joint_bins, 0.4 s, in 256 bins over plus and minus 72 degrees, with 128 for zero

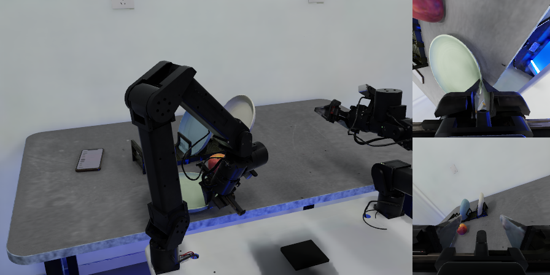R joints 0 8 15 -13 -20 24, 227 -240 207, 93 35 -13, 26 -86 -44, 90. L joints -67 84 40 -47 -30 -2, 156 144 24, 43 20 -88, -80 -37 -48, 4. Camera -668 433 598, 87 -30 -40, -32 -95 0

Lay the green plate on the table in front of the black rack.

128 128 128 128 128 128 255 127 127 129 125 128 127 71
